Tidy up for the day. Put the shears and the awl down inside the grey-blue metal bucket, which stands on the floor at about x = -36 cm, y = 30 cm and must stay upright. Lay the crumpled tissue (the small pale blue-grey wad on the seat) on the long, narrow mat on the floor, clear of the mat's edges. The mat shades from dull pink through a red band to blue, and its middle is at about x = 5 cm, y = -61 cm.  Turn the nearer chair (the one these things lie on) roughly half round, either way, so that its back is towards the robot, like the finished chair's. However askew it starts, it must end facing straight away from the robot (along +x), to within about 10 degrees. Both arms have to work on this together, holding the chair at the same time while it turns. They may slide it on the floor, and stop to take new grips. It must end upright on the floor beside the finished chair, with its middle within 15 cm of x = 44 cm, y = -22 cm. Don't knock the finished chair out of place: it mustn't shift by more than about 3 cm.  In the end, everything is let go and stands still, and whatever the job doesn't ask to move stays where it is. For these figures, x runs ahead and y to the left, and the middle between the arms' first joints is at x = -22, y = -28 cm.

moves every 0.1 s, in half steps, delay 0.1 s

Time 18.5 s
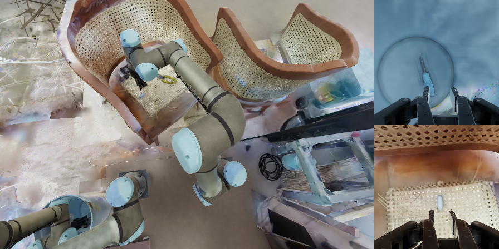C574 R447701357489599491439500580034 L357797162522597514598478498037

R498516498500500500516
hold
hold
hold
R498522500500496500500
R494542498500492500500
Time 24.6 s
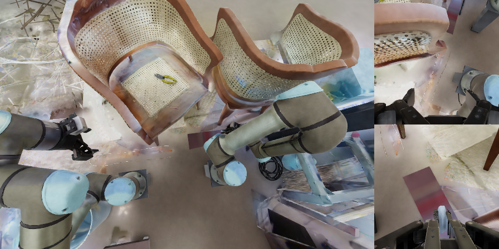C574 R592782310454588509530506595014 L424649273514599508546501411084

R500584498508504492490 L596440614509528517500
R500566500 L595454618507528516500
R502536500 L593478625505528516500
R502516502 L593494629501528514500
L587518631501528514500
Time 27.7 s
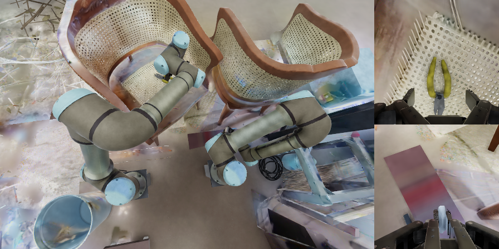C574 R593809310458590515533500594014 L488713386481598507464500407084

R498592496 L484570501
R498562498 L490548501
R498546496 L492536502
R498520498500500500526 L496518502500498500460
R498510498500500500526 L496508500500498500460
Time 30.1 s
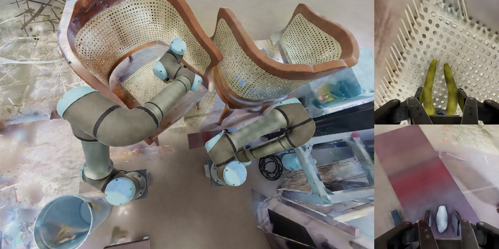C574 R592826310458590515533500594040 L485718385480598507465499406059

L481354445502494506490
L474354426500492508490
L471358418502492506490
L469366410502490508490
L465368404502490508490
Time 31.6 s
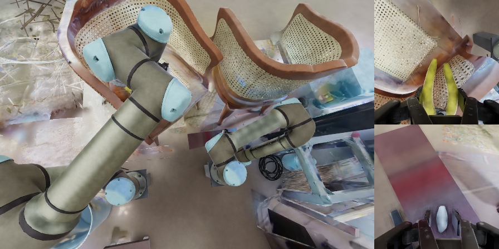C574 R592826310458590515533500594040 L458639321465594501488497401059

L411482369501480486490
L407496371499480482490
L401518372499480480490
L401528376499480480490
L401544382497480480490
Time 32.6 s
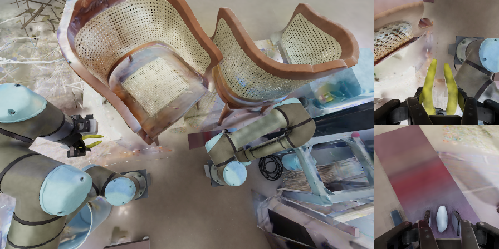C574 R592826310458590515533500594040 L416650266492599491518493402059

R506414498498500504500 L412574389501482486490
R510390497496500506500 L414576389501482488490
R514358495492500508500 L418576385504480492490
R514348493490500507500 L420576383504482492490
R514338495488500507500 L425576382508482494490
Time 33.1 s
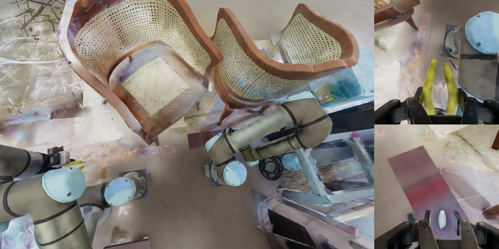C574 R593804309454588511533505594040 L396667241504600491531491406059

R512338497488500505500 L426578384508482494490
R506338498490500501500 L429578382508482496490
R504338498492498500500 L429578382508482496490
R496338498494498496500 L429578380510482499490
R494338498496498492500 L429580380510482499490
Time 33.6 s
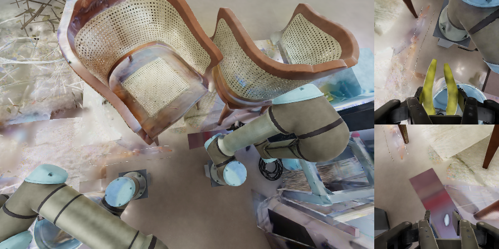C574 R595767307452587504532514594040 L379684214508600499544495410059

R490338497501500488500 L431580378510482499490
R490338495501500488500 L433578380510482497490
R488338495503500486500 L433578380510482497490
R486340493503500484500 L431576380510482499490
R484340493505498482500 L434572390510484499490
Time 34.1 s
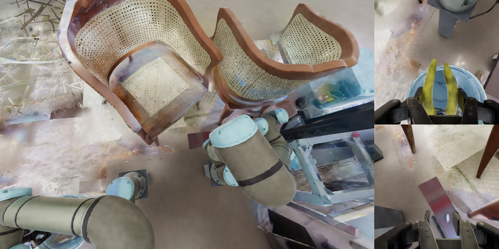C574 R592731306459591503532511594040 L363703187509599508557501418059

R482338493503500482500 L442564401510486499490
R482338493503500482500 L456546427506490498490
R482338491505500482500 L469532446504492498490
R482352491505498484500 L483514475
R482366493505500486500 L493506488
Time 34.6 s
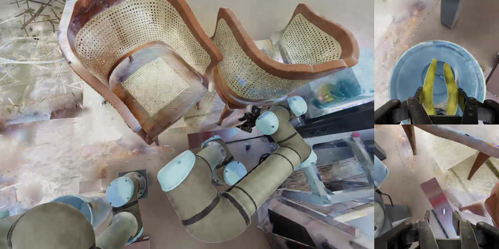C574 R588695304472596506533504594040 L353714169510598514564505423059

R486402495503500490500
R492426496502500492500
R496464498
R498482500
hold
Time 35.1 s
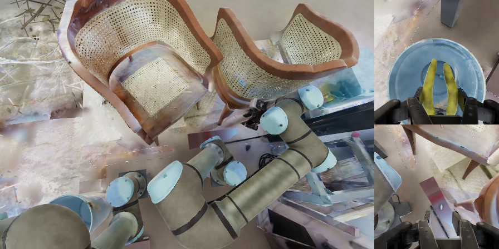C574 R586677303478597508533500594040 L352715168510598515564505424059

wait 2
L500518502500502500490
L500538504502504500490
L504578506502510498490
L504602508504512496490
L507634510504516496490
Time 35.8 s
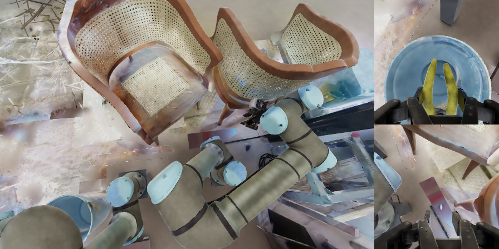C574 R586676303478597508533500594040 L352723169510598515562506421059

L507646510506518496490
L509656511506518496490
L508654508506518494490
L510654507506516496490
L510654505508518496490
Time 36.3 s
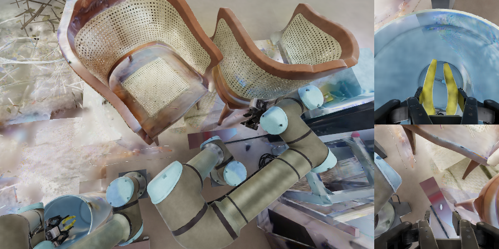C574 R586676303478597508533500594040 L353756170515597518551508414059

L512654499508516498490
L512654493510514497490
L515644487510512499490
L513634483510510501490
L513612483506506500490
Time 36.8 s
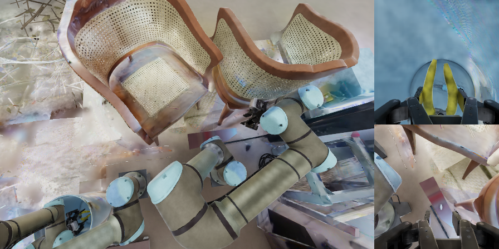C574 R586676303478597508533500594040 L355790169518596523541514410059

L511598485506504500490
L509578490
L506570492
L504554498
L504546498
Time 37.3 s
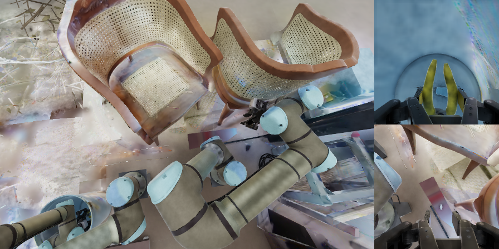C574 R586676303478597508533500594040 L356809166518595525538517409059

L504536502
L504532500
L504520500500500500516
L502510500500500500516
L504502502500500500516
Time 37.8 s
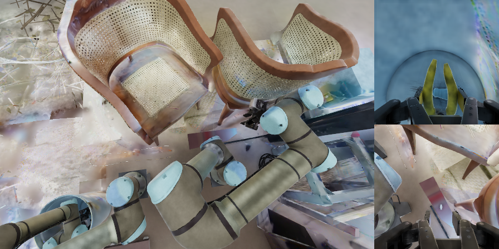C574 R586676303478597508533500594040 L356816166518595525538517409062

L504502502502500498510
L504502502
hold
hold
hold
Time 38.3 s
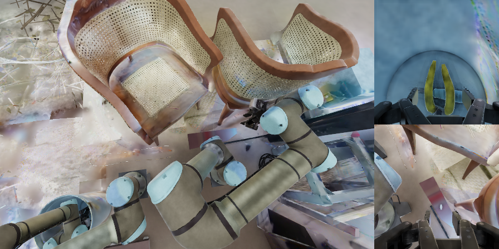C574 R586676303478597508533500594040 L357816166518595526538517409075

hold
hold
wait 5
R489490513500502498540 L500486500
R476480527502504498540 L500472500
R455460554504510498540 L500456500
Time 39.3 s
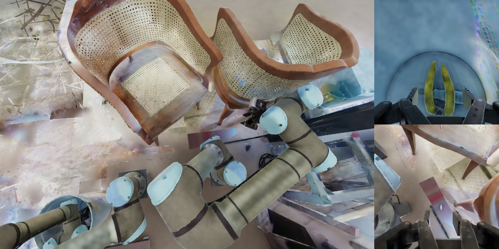C574 R584675304478597508533500594047 L357815166519595526538517409075

R442450569506512498534 L498452500
R425436590506516498522 L496446502
R418430600506516498509 L494442506498502502500
R414424607506518498500 L491430510
R416424607506518498500 L491420514
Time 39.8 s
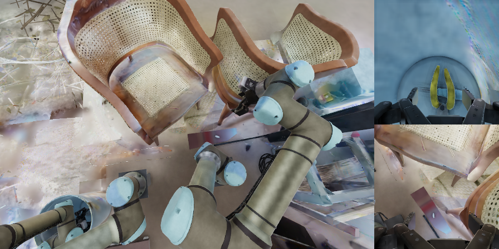C574 R569662322481597514543495590088 L357804167519595526538517409075

R418426610506520498500 L491398518
R420426612506520500500 L491382524498502502500
R423428616506520502500 L492358528500504504500
R427426618506518504500 L494346530502506504500
R431430620504518504500 L500338532506508506500
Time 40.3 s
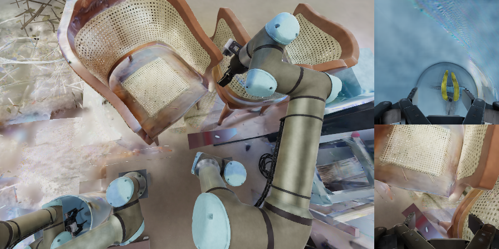C574 R551645348483596522557491582088 L356779172518595525536517408075

R433428622504520504500 L504338534506508508500
R435432625502520506500 L514342543505510510513
R437432627502520506500 L519344549505512512513
R439438629500520506500 L526354566505514512512
R438442631500520506500 L530358578503516512500
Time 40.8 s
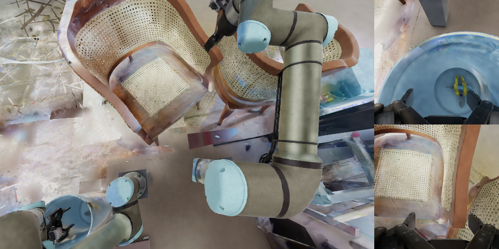C574 R536629376483595527569492572088 L358743181514595527528523407088

R438450633500520508500 L535368592501516512500
R438456635498520508500 L536372598501518514500
R438476631496518506500 L540380604501518514500
R441492627494516504500 L540384606501520514500
R452528603492512502500 L542388611499520514500
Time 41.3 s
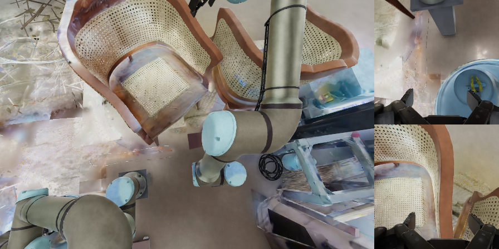C574 R522618405482594528579497561088 L366714202508596527512526404088

R461548584490508501500 L544390613499520514500
R477560549492504500500 L544390615499520514500
R484556529 L542390615499520514500
R495536510 L541392617499520514500
R498514504 L543394617497520514500
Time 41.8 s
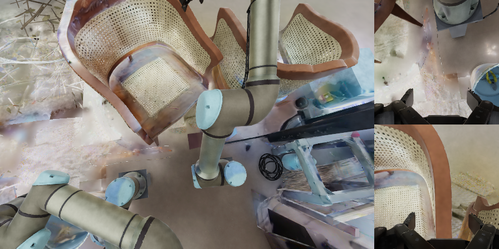C574 R515628420483596524582500557088 L376690228503597526494526404088

L543394617497520514500
L543392617497522514500
L543394617499522514500
L545394617499522514500
L545396619497520514500
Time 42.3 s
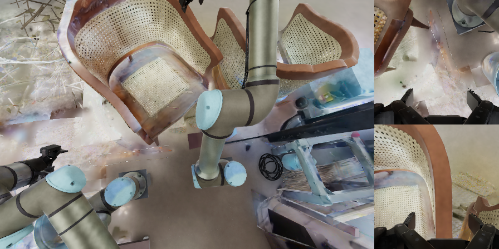C574 R515629420483596524582500557088 L386666255496597524476522406088

L545396619497520514500
L545398619495520514500
L545398619497520512500
L545400621495522512500
L543402623495522514500
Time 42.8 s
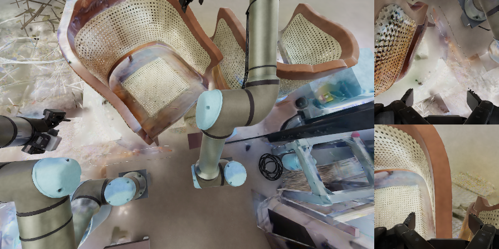C574 R515629420483596524582500557088 L396642281490597522459516410088

L545404623495522514500
L545406625495520514500
L543412629495522514500
L543418633495522514500
L533444624495520512500
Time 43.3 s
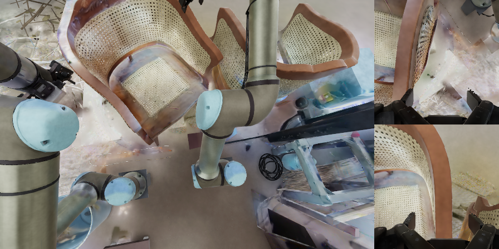C574 R515629420483596524582500557088 L406621310483596520443507418088

L528468614495518512500
L511512587495514510500
L502540568496510506500
L490558539
L489554523
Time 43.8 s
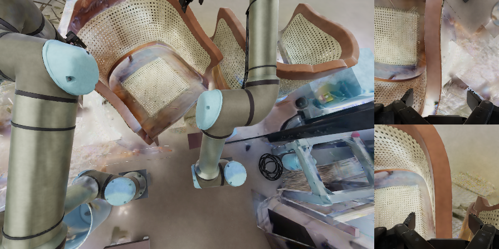C574 R515629420483596524582500557088 L410620332479596519434500425088

L492534508
L496512502
hold
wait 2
R502518506 L502516502
R503536514500498500500 L502536504
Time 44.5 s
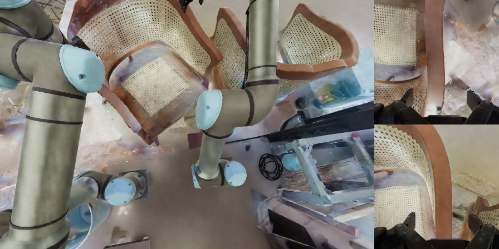C574 R515629420483596524582500557088 L408626334479596519433500425088

R499566524 L497566510502498500500
R494578528 L493582514
R493578524500498500485 L489576513500498500486
R491562518500498500485 L489558511500500500486
R496534508500498500475 L494530508500500500476
